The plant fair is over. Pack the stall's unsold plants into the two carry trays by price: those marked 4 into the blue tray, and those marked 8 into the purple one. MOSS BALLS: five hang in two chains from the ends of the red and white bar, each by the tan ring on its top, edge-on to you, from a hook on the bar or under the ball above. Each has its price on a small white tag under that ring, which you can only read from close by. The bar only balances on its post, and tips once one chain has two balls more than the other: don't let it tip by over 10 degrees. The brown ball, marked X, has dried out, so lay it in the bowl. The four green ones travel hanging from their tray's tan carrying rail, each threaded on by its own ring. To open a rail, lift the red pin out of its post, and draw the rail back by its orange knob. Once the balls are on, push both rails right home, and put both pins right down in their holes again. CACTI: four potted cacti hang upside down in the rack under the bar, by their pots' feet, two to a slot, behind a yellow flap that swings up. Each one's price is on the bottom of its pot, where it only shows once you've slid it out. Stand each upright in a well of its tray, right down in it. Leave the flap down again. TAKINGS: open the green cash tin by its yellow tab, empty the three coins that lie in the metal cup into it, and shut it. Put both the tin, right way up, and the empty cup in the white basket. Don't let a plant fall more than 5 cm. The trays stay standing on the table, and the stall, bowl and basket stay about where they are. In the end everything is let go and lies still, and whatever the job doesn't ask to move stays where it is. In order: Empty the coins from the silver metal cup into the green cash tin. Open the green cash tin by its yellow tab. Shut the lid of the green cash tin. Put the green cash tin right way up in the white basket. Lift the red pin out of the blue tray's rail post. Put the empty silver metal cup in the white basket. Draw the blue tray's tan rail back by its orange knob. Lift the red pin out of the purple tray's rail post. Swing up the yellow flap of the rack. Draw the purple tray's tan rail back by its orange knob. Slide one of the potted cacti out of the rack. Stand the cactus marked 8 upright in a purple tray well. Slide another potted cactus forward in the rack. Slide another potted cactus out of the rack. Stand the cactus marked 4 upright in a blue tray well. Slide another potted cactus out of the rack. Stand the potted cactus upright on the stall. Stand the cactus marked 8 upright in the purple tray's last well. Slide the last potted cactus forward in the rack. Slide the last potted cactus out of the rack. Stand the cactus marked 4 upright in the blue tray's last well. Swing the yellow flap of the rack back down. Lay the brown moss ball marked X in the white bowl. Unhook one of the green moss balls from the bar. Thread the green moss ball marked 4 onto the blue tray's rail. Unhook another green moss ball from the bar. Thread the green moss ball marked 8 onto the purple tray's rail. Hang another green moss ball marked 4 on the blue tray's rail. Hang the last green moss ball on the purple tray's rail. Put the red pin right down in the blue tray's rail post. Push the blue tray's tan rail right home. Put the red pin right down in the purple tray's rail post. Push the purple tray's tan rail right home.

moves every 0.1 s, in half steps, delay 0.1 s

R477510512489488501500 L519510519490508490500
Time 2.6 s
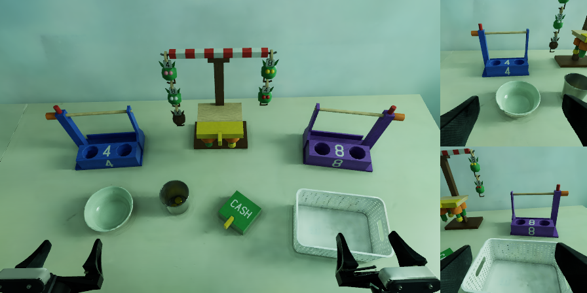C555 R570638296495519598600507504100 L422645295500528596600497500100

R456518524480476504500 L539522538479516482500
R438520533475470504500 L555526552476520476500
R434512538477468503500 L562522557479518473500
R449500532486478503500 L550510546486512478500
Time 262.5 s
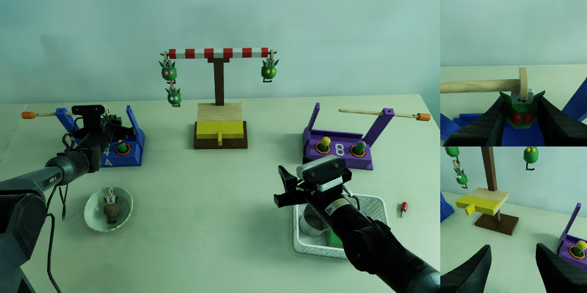C555 R538634334468539586594501535053 L417660388497547588600500503036

L486502496
L489502497
L496502497
L501502497
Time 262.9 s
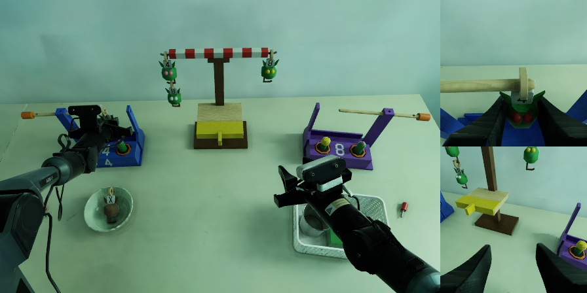C555 R538634334468539586594501535053 L415660388497547588600500504036

L503502496
L503502496
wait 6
L483500498
L464500496
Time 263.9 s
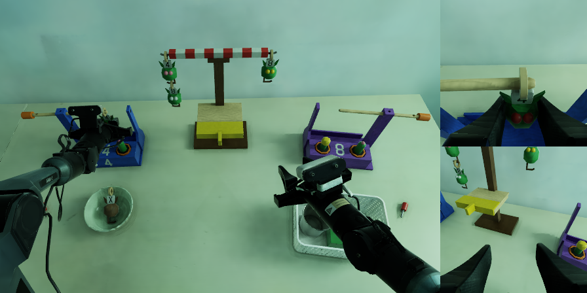C555 R538634334468539586594501535053 L415660388497547588600499503036

L450500495
L441500495
L448498496
L455498497
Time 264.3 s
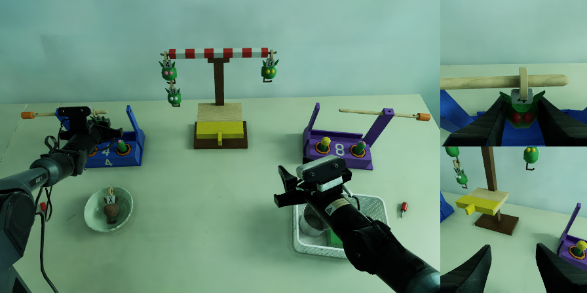C555 R538634334468539586594501535053 L408660387497548588600500503036

L462500497
L472500499
L475502500
L473502501
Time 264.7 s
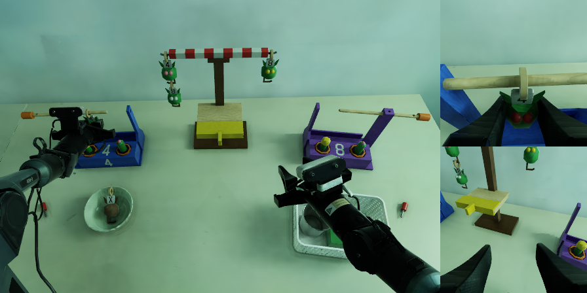C555 R538634334468539586594501535053 L404660386499547588600500502036

L468502499
L462502500
L459502499499494498500
L462502500499494498500
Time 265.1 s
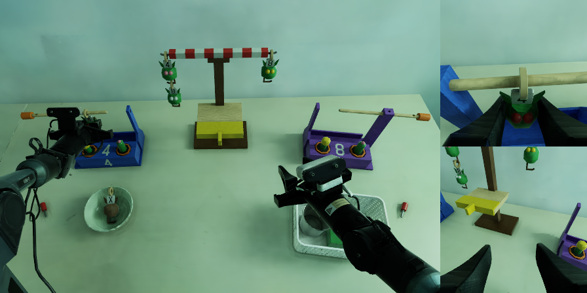C555 R538634334468539586594501535053 L402660386499547588600500501036

L471502502
L478502501
L483500502
L483500502
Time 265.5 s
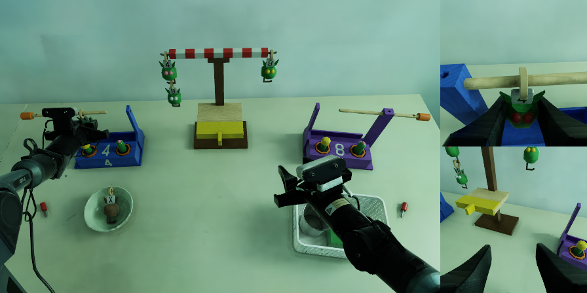C555 R538634334468539586594501535053 L400660386499548588600500501036

L483502502
L484502504
L488502504499496498514
L496500502499498498509
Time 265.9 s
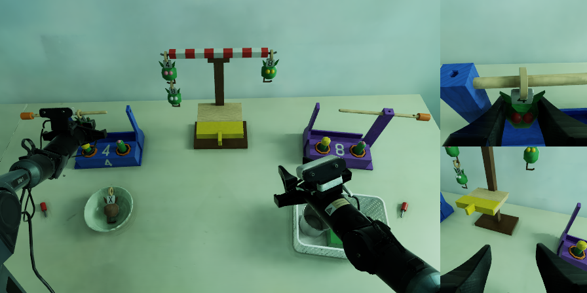C555 R538634334468539586594501535053 L398660386498547588600500503038

hold
hold
hold
hold
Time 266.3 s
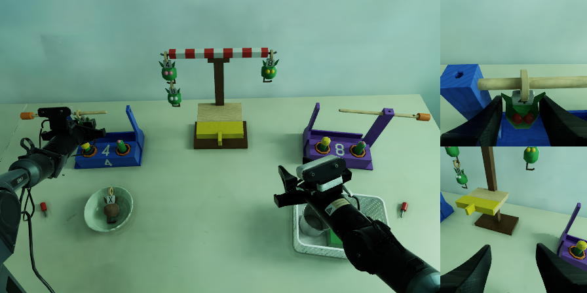C555 R538634334468539586594501535053 L397660386497548588600499504045

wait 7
L504480466
L509460432498502501500
L535456429495504498500
L556460443492504498500
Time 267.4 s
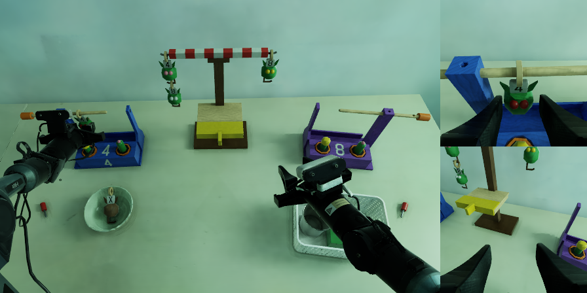C555 R538634334468539586594501535053 L399657380498549587600499503045

L570470456488504495500
L587480467486506496500
L592484473486506496500
L592488476487506498500
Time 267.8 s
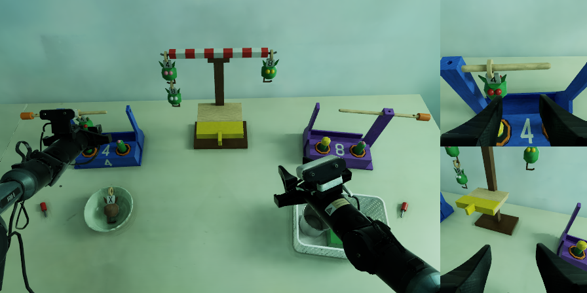C555 R538634334468539586594501535053 L409652374501554584600497501045

L567492480490504498500
L565492486493504499500
L572488491494504501500
L587482492495504503500
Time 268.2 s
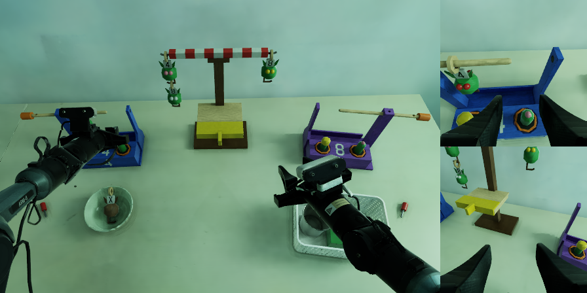C555 R538634334468539586594501535053 L421651372503559581600497499045

L568480496
L567478503
L571478510504496503500
L583478515
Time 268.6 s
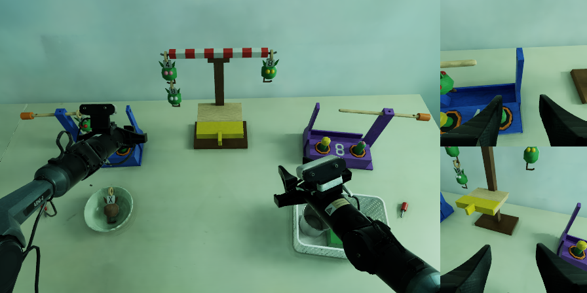C555 R538634334468539586594501535053 L433649372504561579600497498045

L564488514
L560494515502496504500
L565496520502494504500
L574494524504492503500
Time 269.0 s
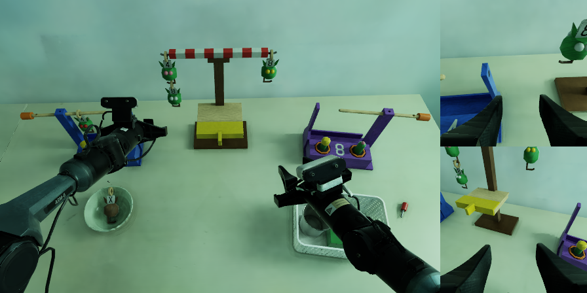C555 R538634334468539586594501535053 L446646375503559581600498498045

L560494518504494503500
L549496515505494502500
L542496514505494502500
L539496513505494502500
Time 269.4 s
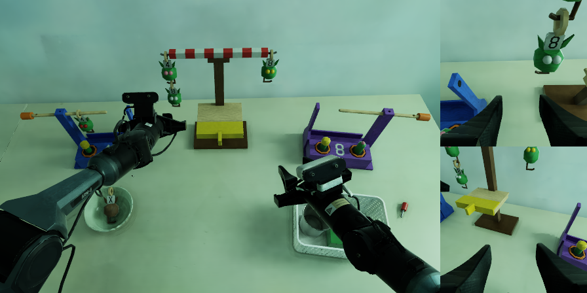C555 R538634334468539586594501535053 L456645379500557582600498501045

L535496511505496502500
L529496507505496502500
L522498507
L519498506504496503500
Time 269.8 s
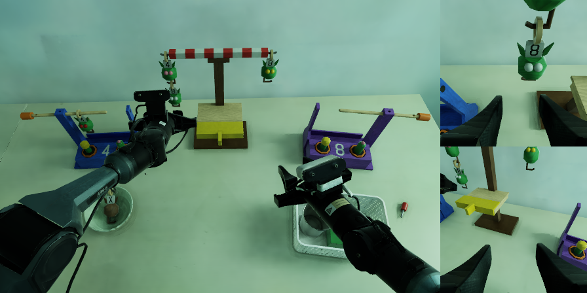C555 R538634334468539586594501535053 L462645381498554584600498503045

L518498504
L518498504504498503500
L518498504
L513498502503498501500
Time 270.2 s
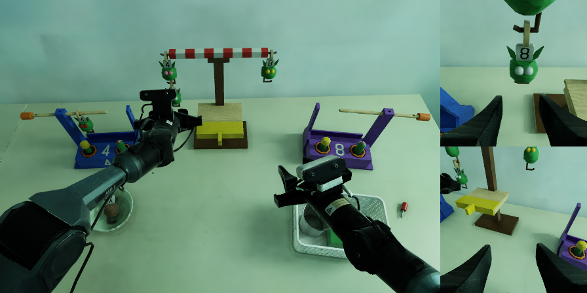C555 R538634334468539586594501535053 L464645382497553585600498505045

L509498500
L504500500
hold
hold
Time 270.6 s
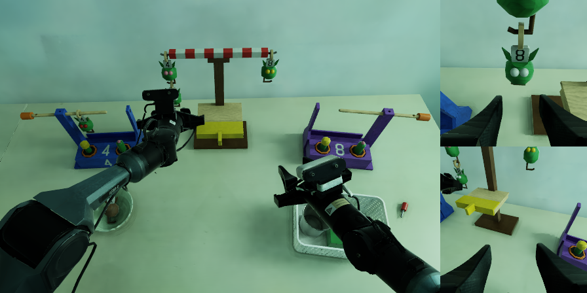C555 R538634334468539586594501535053 L466645382497552585600498505045

hold
hold
hold
hold
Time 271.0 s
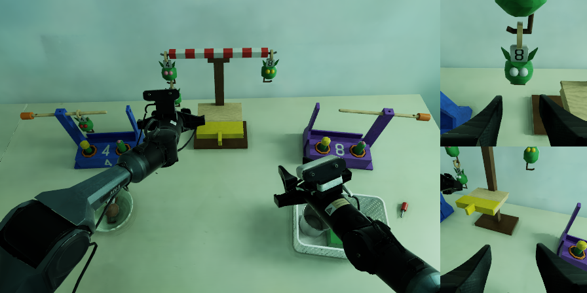C555 R538634334468539586594501535053 L466645382496552585600498505045

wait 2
L499510519
L497516533
L496520539499500503500
L494516528
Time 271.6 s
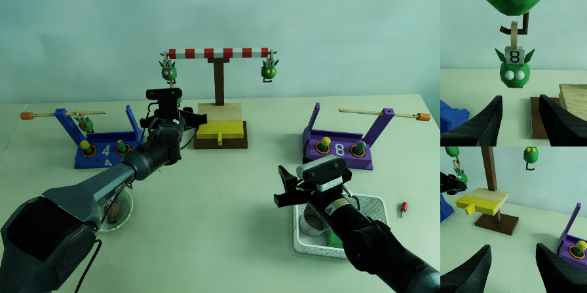C555 R538634334468539586594501535053 L467646385496552585600499506045

L493512524
L494512523
L494512523
L495512521
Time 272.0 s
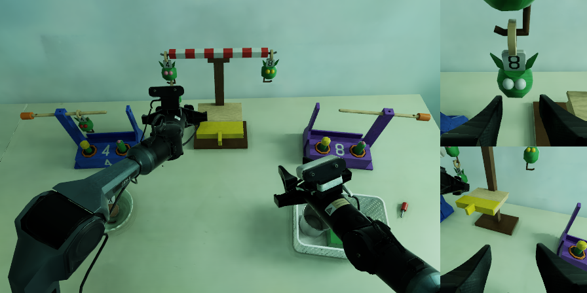C555 R538634334468539586594501535053 L466648389495552586600501506045

L496510518
L496510518501500497500
L496510518
L497508515
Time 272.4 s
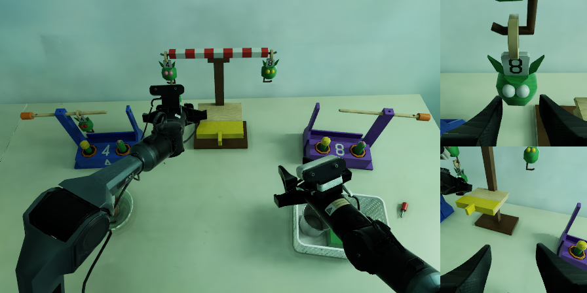C555 R538634334468539586594501535053 L466650392494552585600501506045

L497504511
L497500506
L497498506
L496498505
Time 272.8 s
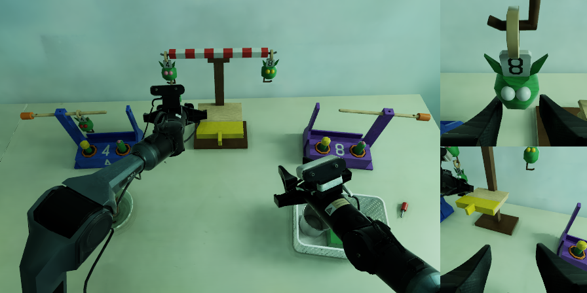C555 R538634334468539586594501535053 L466651393494552585600501507045

L496498505
hold
hold
hold
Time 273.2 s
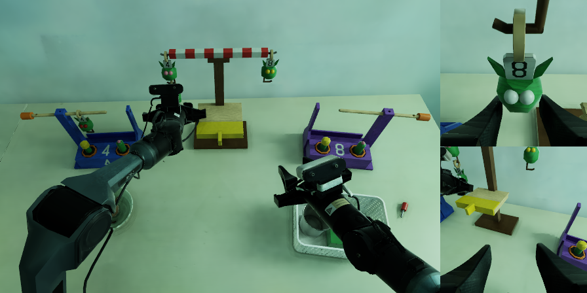C555 R538634334468539586594501535053 L465651393494552586600500506045

L502500499500500500471
L500498500500500500470
L500500500500500500485
L500500500500500500492
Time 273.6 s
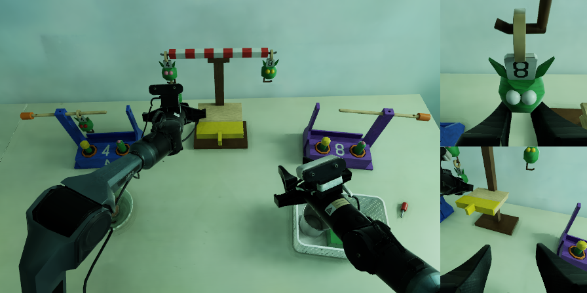C555 R538634334468539586594501535053 L465651393495552586600500506023

L500500500500500500492
L500500500500500500492
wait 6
L500490500
L500482500
L500484500
L499486498
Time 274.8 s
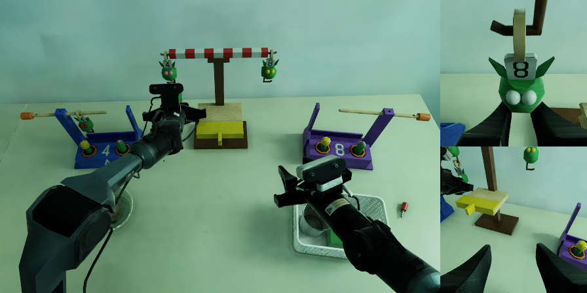C555 R538634334468539586594501535053 L466651394495552585600501506023

L499486498
L499486498
L490486498
L483486498
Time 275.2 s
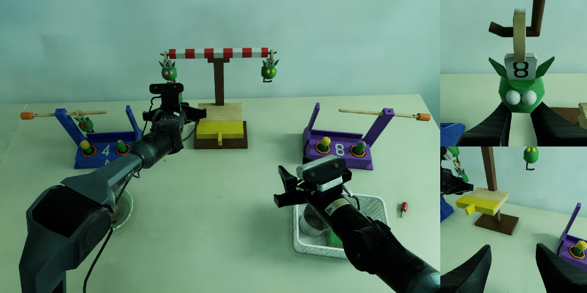C555 R538634334468539586594501535053 L466651394495552585600501505023

L478488498
L483492498
L485494497
L485494497
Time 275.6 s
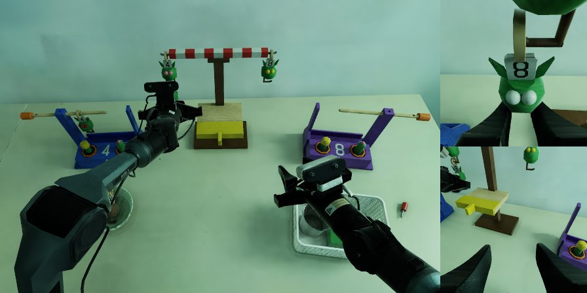C555 R538634334468539586594501535053 L463649394494552585600500507023

L483492498
L483492498
L487494498
L494494497
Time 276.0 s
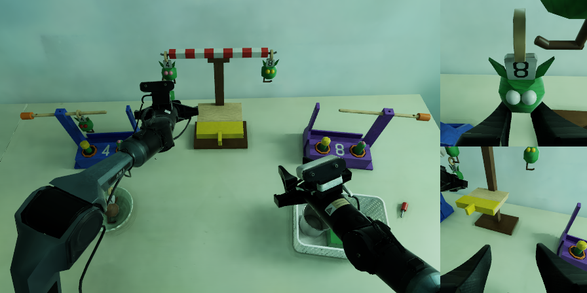C555 R538634334468539586594501535053 L460649394494552585600500507023

L498496496
L500494496
L500494496
L500494496
L499496498
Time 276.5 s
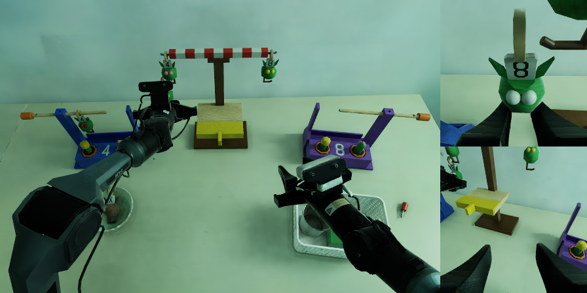C555 R538634334468539586594501535053 L460649394494552585600500506023

hold
hold
hold
hold
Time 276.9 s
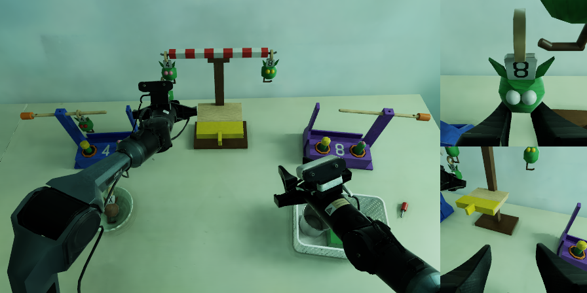C555 R538634334468539586594501535053 L460649393495552585600500506023

R491498500506492494500 L500502470499502503490
R482496500513484486500 L502504440497504504490
R478496501515482485500 L504502435497504504490
R471496502519478481500 L516498432498518508490
R467496502523474479500 L525496432496532514490
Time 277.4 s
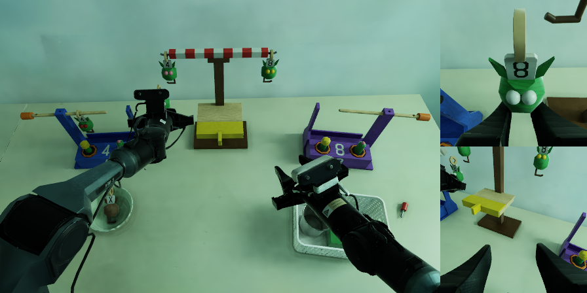C555 R536632334464536586591493542053 L458649385495553585600502504023

R462496500524470478500 L528496438494542519490
R459498499524468478500 L531496447495546521490
R461498498524466478500 L529496453498546522490
R461498498523466479500 L526498455500546521490
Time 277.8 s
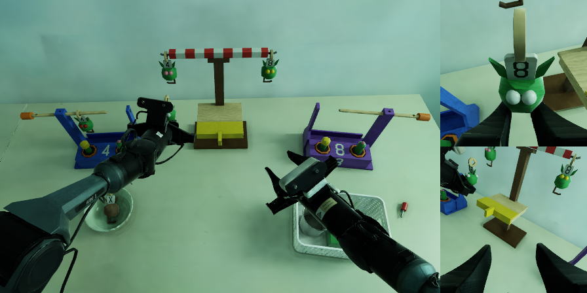C555 R529631335454530583581475554053 L463647375510556583598510481023

R461494498522464482500 L523498458501544520490
R459490499522462482500 L525496462503546519490
R457490500520460482500 L529496464506546520490
R456492498518460483500 L530496463508546519490
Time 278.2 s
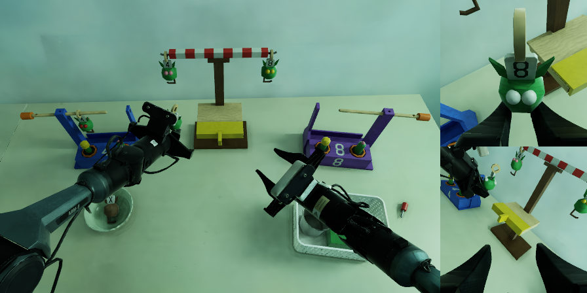C555 R523630335441527576564459565053 L466646368525557579589520458023

R457494496517460484500 L535496463509546518490
R459496495517460484500 L536496465512546514490
R461496496514458484500 L538496469514544513490
R463498495514458484500 L537494471515544510490
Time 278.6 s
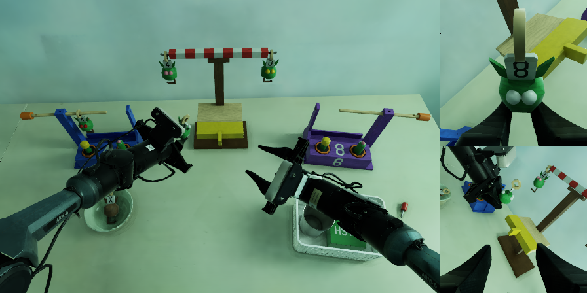C555 R516629335428526564544446572053 L472645362540556572571531437023

R465498494511458483500 L540492472515542508490
R467500493511458483500 L541492471517544507490
R469502494510460481500 L543492470520544508490
R471504493510460481500 L542490473520542508490
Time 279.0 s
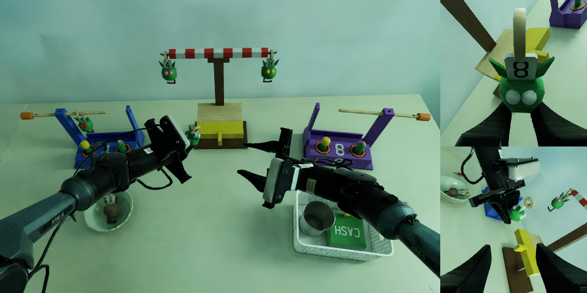C555 R510627335417529548521436574053 L478644357554553565551541424023

R483504493505472488500 L542490473521542505490
R493506495499486494500 L543492475521542505490
R501508497496496497500 L544494472522542504490
R502506499 L545498474522542504490
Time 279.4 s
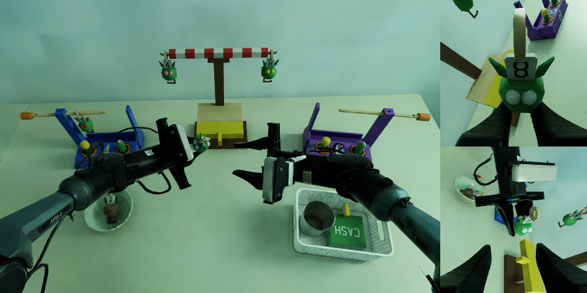C555 R506627335413533537505431573053 L485641353568547557530552420023

R502506499 L530504484514528501490
R503506501 L527504488513524500490
R502506499 L527502490513522500490
L527502490515524499490
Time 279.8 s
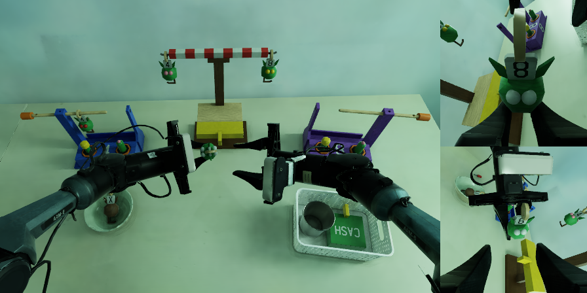C555 R506627335413533537505432573053 L490640349576543548515560422023

L520500496510516497490
L518500500509514495490
L518500500507512496490
L518500500509514495490
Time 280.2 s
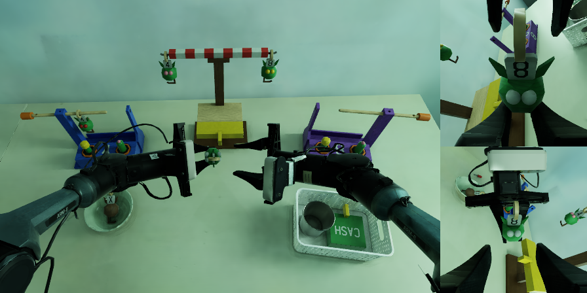C555 R506627335413533536505432574053 L493640346581541542506566425023

L520498499509514495490
L520498499509514495490
L516500500507510496490
L511500503503504496490
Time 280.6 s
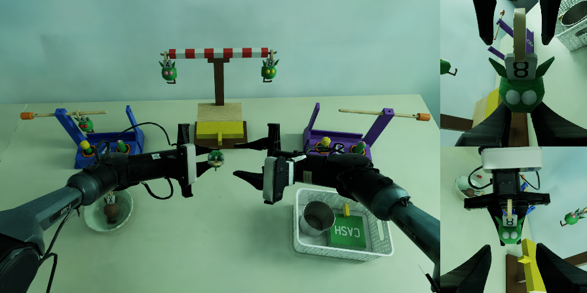C555 R506627335413533536505432574053 L495639345585538538501570428023

L507502505
L506502508
L506502508
L506502508
